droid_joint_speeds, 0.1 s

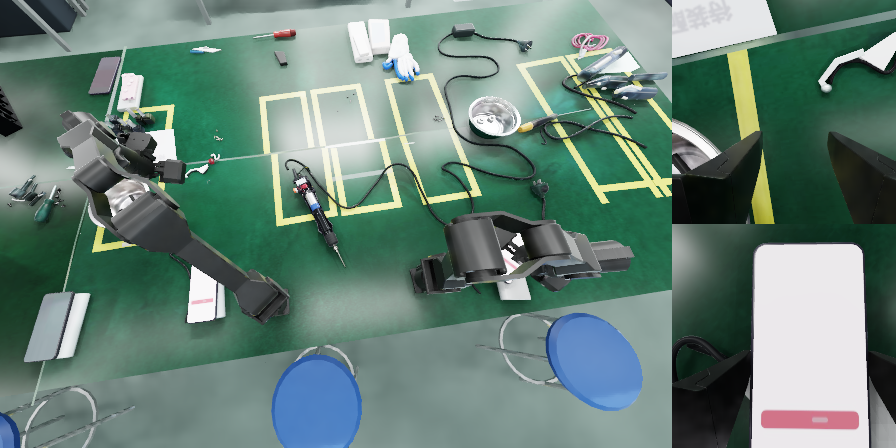R joints -95 72 33 -32 -18 -40, 30 -446 39, 27 -34 -90, -79 -61 -1, 68. L joints 39 125 104 -50 7 49, 400 497 74, 32 11 -94, -17 -97 -17, 40. Camera -39 39 659, 34 -4 -94, -15 -99 -1

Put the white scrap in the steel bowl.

[-0.02, -0.05, 0.17, -0.24, 0.02, -0.05, 0.68, -0.05, 0.50, 0.73, -0.78, 0.54, 1.23, 0.54]
